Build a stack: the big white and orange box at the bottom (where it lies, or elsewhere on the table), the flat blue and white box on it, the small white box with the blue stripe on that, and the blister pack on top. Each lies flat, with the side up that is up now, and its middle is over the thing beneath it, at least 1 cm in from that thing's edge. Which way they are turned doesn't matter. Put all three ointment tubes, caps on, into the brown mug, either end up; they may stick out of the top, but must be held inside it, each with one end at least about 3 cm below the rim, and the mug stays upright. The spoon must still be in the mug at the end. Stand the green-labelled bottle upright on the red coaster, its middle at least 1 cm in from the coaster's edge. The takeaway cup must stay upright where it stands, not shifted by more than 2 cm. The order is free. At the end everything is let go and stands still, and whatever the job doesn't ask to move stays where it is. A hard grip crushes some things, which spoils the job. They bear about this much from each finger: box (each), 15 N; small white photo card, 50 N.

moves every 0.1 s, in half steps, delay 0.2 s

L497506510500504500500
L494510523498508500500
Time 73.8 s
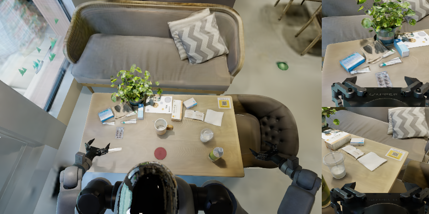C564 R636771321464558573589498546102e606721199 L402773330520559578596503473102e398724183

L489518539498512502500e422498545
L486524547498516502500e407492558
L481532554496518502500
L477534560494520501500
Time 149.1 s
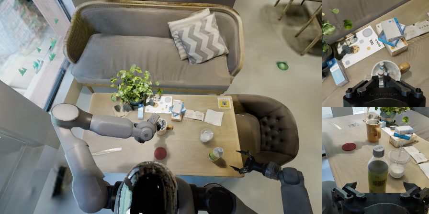C564 R599779302431558543552499585099e617692199 L489771359518586548587510451010e390674326

L517502507493488493491
L512502505494490495491
L512502505495490494491
L508502503498492496491e502518502
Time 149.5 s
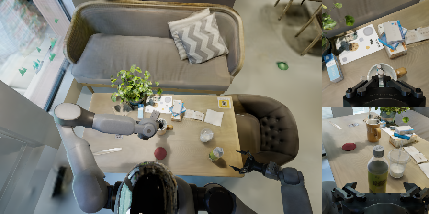C564 R599779302431558543552499585099e617692199 L491772360518587546590504457010e392675327

L508502501498494496491e500516502
L508502501496494496491
L504500502
hold
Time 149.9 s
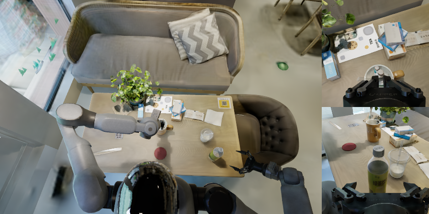C564 R599779302431558543552499585099e617692199 L493772360518588544593501462010e392677327

hold
hold
L502512500500500500509
L502524500
L500540498
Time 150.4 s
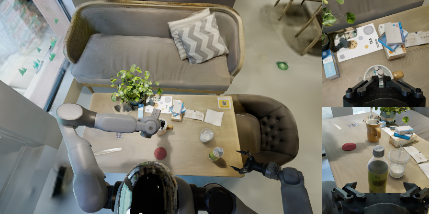C564 R599779302431558543552499585099e617692199 L493772360518588544593500463010e393678328

L500550498
L498562496
L498562498e500548500
L498546498e498540496
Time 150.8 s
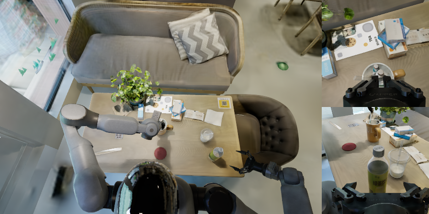C564 R599779302431558543552499585099e617692199 L493781360518588545593500462011e394683328

L498536498
L500532504
L500534498
L500528498
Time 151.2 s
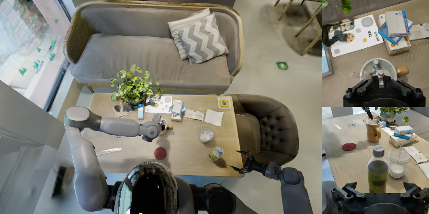C564 R599779302431558543552499585099e617692199 L493790360518588544593500463011e395689328

L500522500
L500516500
L500512500e494514497
L500512498e494514495
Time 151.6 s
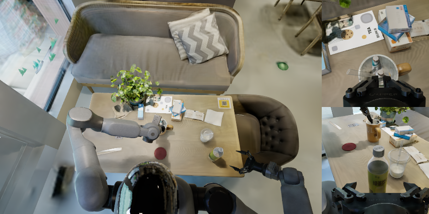C564 R599779302431558543552499585099e617692199 L493794360518588544593500463011e396692329

L498514498
L496512502
L498514502
L500510500
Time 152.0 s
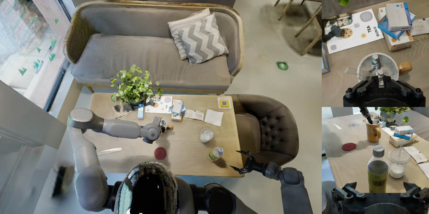C564 R599779302431558543552499585099e617692199 L493797360518588544593500463011e396694328

L500504498
hold
hold
hold
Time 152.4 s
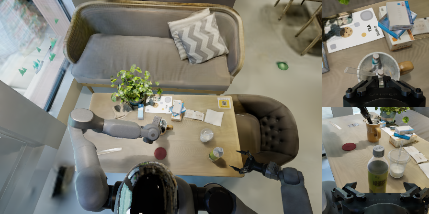C564 R599779302431558543552499585099e617692199 L493797360518588544593500463011e396694328

L500500500500502498518
L500500500500502498518
L496480500500500500513
L500458500
L502428504
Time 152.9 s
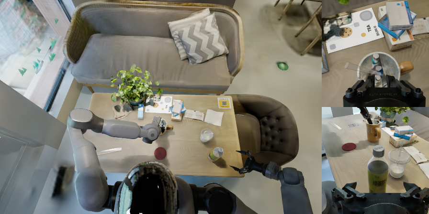C564 R599779302431558543552499585099e617692199 L493795360518588544593500462028e395692328

L502416502
L504444504e485490493
L504480502e492508495
hold
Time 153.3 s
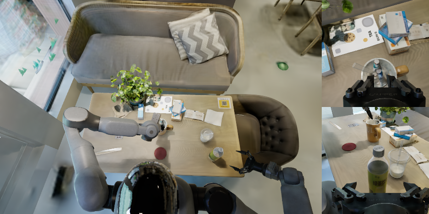C564 R599779302431558543552499585099e617692199 L493783361518588545593500462028e393688327

hold
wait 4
R492506505
R485512509
R473520514
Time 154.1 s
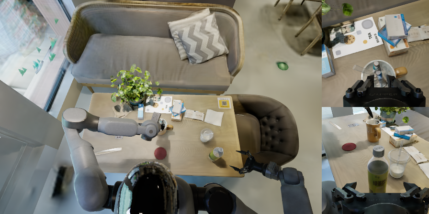C564 R599780302431557544553499585099e617693200 L493784360518588544593500462028e392689327

R466526519
R456534522
R454536524
R467524515
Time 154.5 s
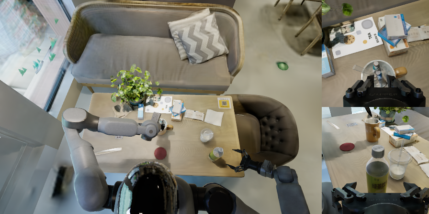C564 R592785307431557544553499585099e619693203 L493784360519588544593499462028e392689327

R473520510
R477520512
R475518512498500500500
R481516510
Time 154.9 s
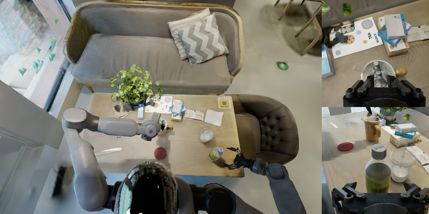C564 R587789309431557544553499585099e621693206 L493784360519588544593499462028e392689327

R483514508
R488508505
R490506503
R492508505
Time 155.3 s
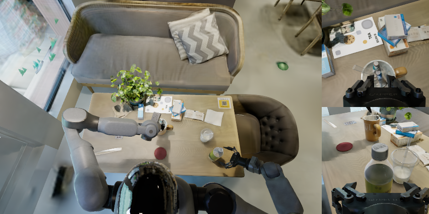C564 R584791311431557544553500585099e622694208 L493784360519588544593499462028e392689327

R488510505
R489508507
R492506503
R496504502500498500460
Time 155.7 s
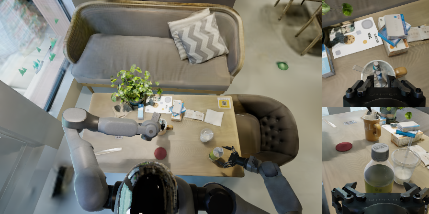C564 R582793312431558544553500585099e623694210 L493784360519588544593499462028e392689327

R498502500500498500460
R500502502500500500460
R502500502500500500460
R502500500500500500460
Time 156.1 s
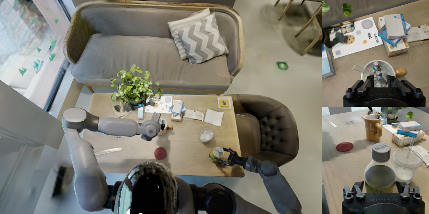C564 R582793312430558543553500585062e623694211 L493784360519588544593499462028e392689327

R502500500500500500460
R500488500500500500460 L490500499
R498478500 L480500498500498500500
R480466504 L466502497498494500507
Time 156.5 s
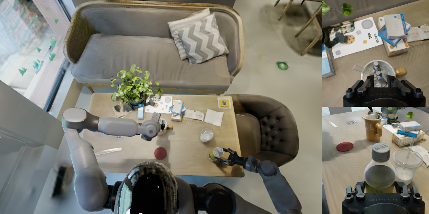C564 R582793312431558543553500585062e623694210 L493783360519588544593499462028e391689326

R466464503 L457504496496494502507
R446468503502494500490 L449506494496494502509
R434474502500492500490 L449504494498494500506e457508470
R424480505500492502490 L445506495498494500508e455510466
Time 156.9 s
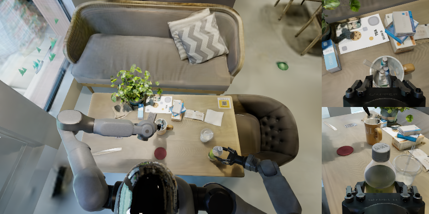C564 R575787313430558542552500585062e622693207 L483784359516589543594499466036e384689322

R422486505502492502490 L447510493496494500506
R422492501500492500490 L447510495496494500509
R422490503500492500490 L445514495496494502506
R422490503502490500490 L445516495496494502509
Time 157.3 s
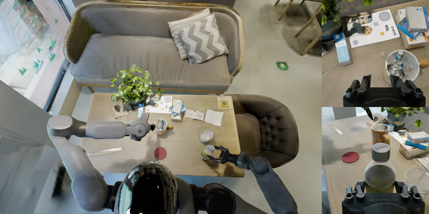C564 R562785314429558540549501587062e623693210 L472786359514590542596499471045e376690315

R422490503502490502490 L447518495496494500506e464512461
R422492503500492502490 L445520495496492500509e464516459
R422492503500492500490 L447520495496492500506
R420490501500492502490e516498545 L449518496496494500508
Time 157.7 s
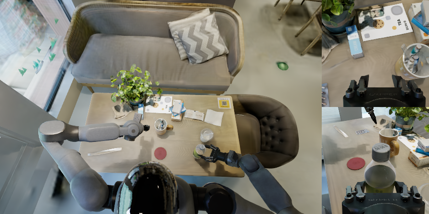C564 R549784315427558537545500589062e625692215 L462789358512591540597499475054e370690309

R420490501500492502490e519494555 L447520495496494502506
R422492503500492502490 L446524497496492502512
R422490501500492502490 L448526497496492500509
R422492499500492502490 L446526499496492502506
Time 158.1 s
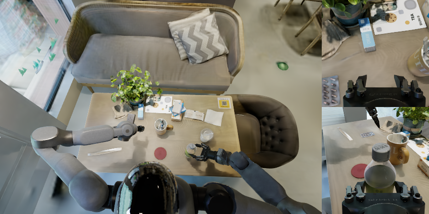C564 R535784316426558534542500591062e629688229 L452793357510592539598498479064e364691302

R419494497500490502490 L446526497496494502500e479510466
R421498495500490500490 L448526499496494500500e479512464
R423500489498490500490 L446528499496492500500
R421498489496490502490 L448526500498492502500
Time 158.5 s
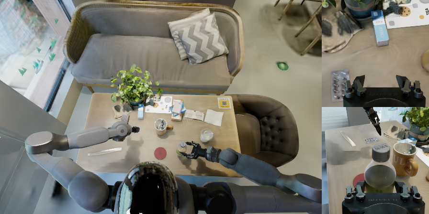C564 R521783318425558532539499592062e631679255 L442798356508593536599498483069e360691295

R419496495498490502490 L448528499496492502500
R419496497500492502490 L448530497496492500500
R421498495500492502490 L446530501496492502500
R423504495498492502490 L446532497496492502500
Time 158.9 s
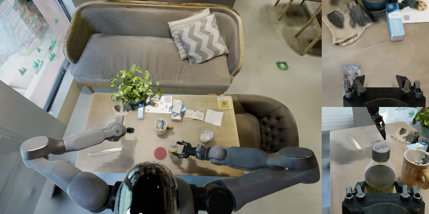C564 R507783319423558528534499594062e625676278 L432803356506593535599498488069e357692290

R427506496498492502490 L452528498496494500500
R452506498 L464520497496496502500
R470514499 L470516501498496502500
R476524500 L472516500498496500500
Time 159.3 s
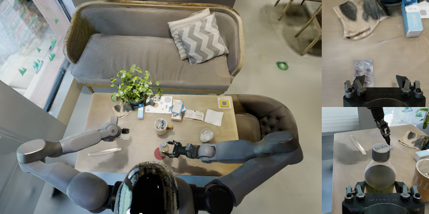C564 R494785318422557524530500595062e618680293 L423808356504594533600499492069e355691286

R476524498500498500490 L468518499
R480516498e469502541 L476514500498496502500
R488508499e473492534 L480512498
R494506497 L484510497
